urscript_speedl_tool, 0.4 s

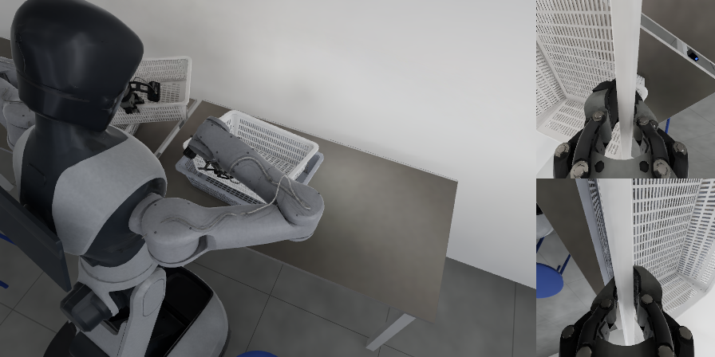R -128 965 711, 10 95 29, 51 -30 81, 10. L -490 972 993, 5 94 35, 8 35 -94, 6. Camera 1215, 0 82 57, 100 0 0

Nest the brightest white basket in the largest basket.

speedl(in_tool([0.009, 0.000, -0.001, 0.00, -0.01, 0.00]), a=5) # right
rq_move(255) # right
speedl(in_tool([0.000, 0.000, 0.000, 0.00, 0.00, 0.00]), a=5) # left
rq_move(255) # left
